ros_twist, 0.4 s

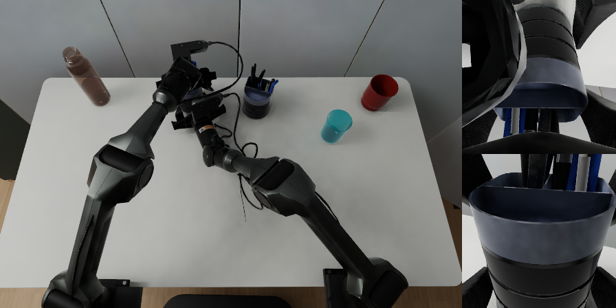R 550 92 35, 92 33 -23, 34 -94 0, 79. L 581 101 90, 52 9 -85, -17 99 0, 81. Camera 11 -8 863, 40 -1 -92, -3 -100 0

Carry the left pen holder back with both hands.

right_twist: {linear: {x: -0.001, y: -0.001, z: -0.001}, angular: {x: 0.00, y: 0.00, z: 0.00}}
right_gripper: {position: 0.074}
left_twist: {linear: {x: 0.000, y: 0.000, z: 0.000}, angular: {x: 0.00, y: 0.00, z: 0.00}}
left_gripper: {position: 0.077}
